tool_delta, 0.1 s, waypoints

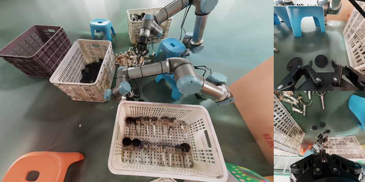R 14 526 614, -23 59 -78, 97 4 -25, 9. L 15 796 382, 69 70 17, 24 0 -97, 78. Camera 837, 0 85 52, 100 0 0

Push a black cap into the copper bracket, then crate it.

R494504502499498505491 L500499500500500500499
